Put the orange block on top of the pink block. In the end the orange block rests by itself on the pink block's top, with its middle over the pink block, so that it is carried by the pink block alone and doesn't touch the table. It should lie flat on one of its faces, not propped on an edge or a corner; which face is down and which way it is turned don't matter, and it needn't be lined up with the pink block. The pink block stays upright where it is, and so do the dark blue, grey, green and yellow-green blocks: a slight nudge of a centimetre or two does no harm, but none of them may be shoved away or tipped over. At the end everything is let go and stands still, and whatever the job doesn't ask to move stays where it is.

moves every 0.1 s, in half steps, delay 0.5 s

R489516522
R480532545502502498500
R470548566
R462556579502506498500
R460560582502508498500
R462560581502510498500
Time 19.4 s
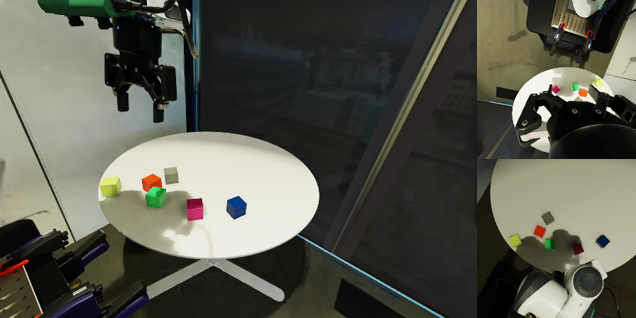C528 R456533345491599492408495540089e383439262

R464558581504510498500
R466558579504510498500
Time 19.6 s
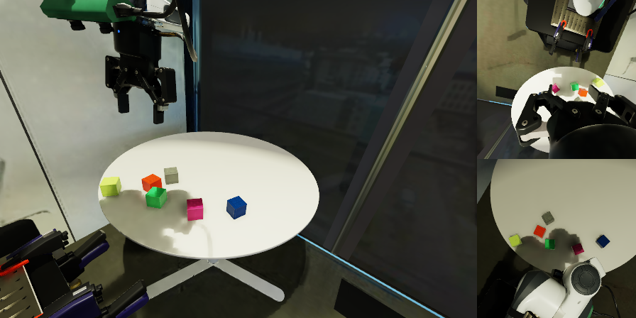C528 R454535348492599493408496539089e384438263

R466558579504510499500
R466558579504510499500
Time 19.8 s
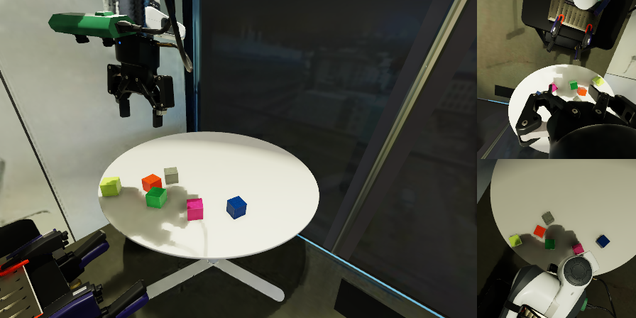C528 R451540354493599493408496540089e385438266

R466558579504508499500
R468558581502508498500
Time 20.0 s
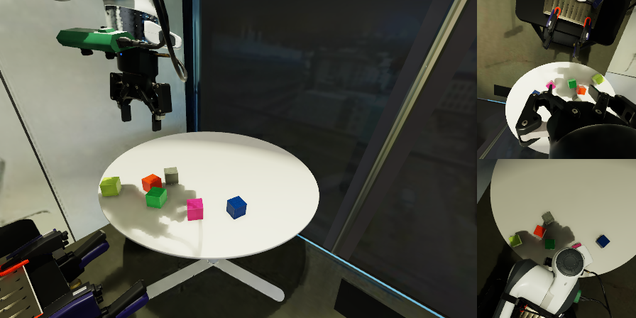C528 R449544360494600493409497541089e387438270

R468558583502508498500
R470560584502510498500
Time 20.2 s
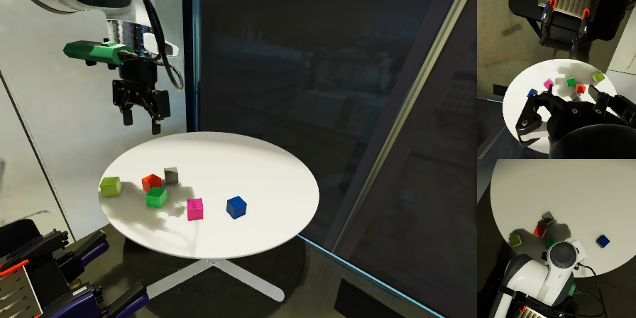C528 R446549365494600494409497542089e389438274

R472562584502510498500
R474564582502508498500
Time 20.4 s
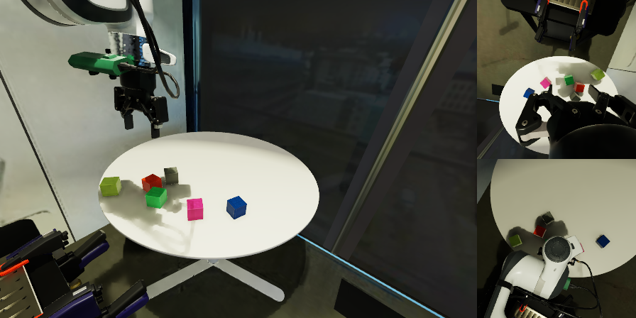C528 R443553370495600495410498543089e391438278

R476566582502508498500
R478568579501508496500
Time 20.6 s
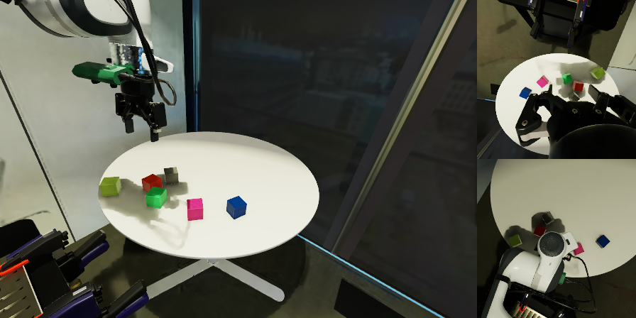C528 R440558375495600495410498544089e393439282

R480570577501508496500
R480572577501508496500
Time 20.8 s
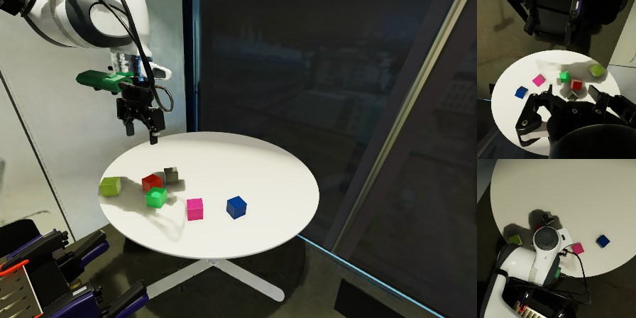C528 R438563380496600496411498545089e395440287

R489550558501506496500
R491554556501506496500
